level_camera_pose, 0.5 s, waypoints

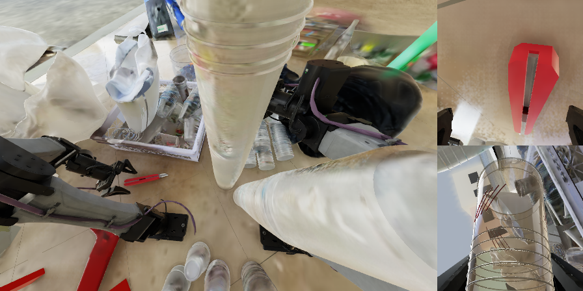R 81 268 334, -67 23 71, -6 93 -36, 56. L -399 520 111, 45 88 -15, -17 25 95, 89. Camera 557, -4 88 47, 100 4 0
R520567334433523571494593464056 L400630278545588485483525595089

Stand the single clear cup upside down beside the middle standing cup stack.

R520567334434523571494593463055 L407602286526597502542487590089
